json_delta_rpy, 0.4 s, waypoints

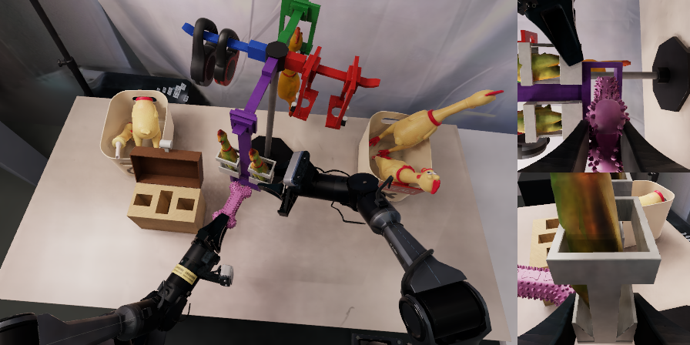R 365 2 239, 24 88 -41, 96 -26 -1, 36. L 256 96 209, 90 -42 -11, -10 4 -99, 25. Camera 53 10 902, 44 2 -90, 9 -100 2

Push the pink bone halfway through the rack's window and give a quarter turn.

{"right": {"position": {"x": -0.3, "y": -0.2, "z": 0.0}, "rotation": {"roll": 0.0, "pitch": 0.1, "yaw": 0.0}, "grip": 0.31}, "left": {"position": {"x": 27.0, "y": -11.2, "z": -0.2}, "rotation": {"roll": -0.2, "pitch": 0.3, "yaw": -0.3}, "grip": 0.00}}
